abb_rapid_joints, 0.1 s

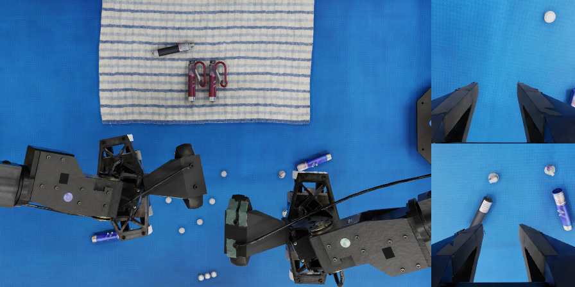R joints 24 4 21 0 66 26, -140 -150 105, 1 -2 -100, 100 -5 1, 29. L joints -14 11 24 -1 56 -24, -85 115 53, 0 0 -100, -98 -19 0, 32. Camera -20 -14 860, 0 -1 -100, -2 -100 1
T_ROB_R: MoveAbsJ [24.2,3.8,21.5,0.2,65.8,26.1], vmax, fine, tool0;
T_ROB_R: g_MoveTo 28.7;
T_ROB_L: MoveAbsJ [-13.6,10.6,23.6,-0.6,55.7,-23.9], vmax, fine, tool0;
T_ROB_L: g_MoveTo 31.7;

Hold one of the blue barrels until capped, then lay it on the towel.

T_ROB_R: g_MoveTo 28.9;
T_ROB_L: MoveAbsJ [-19.8,10.7,24.8,-0.6,55.1,-28.7], vmax, fine, tool0;
T_ROB_L: g_MoveTo 31.9;
